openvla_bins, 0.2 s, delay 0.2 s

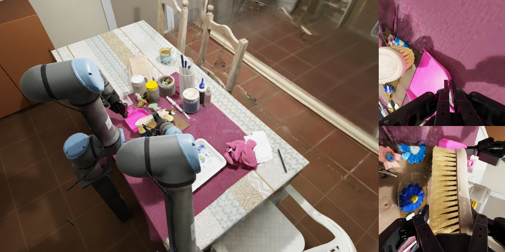R -170 -30 1269, -37 -26 89, -48 -77 -42, 67. L -371 -57 1363, 39 73 56, -86 7 51, 6. Camera 1082, 0 -62 -79

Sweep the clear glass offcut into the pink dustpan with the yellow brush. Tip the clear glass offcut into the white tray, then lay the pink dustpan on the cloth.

123 124 131 129 127 127 82 128 128 128 128 128 128 0
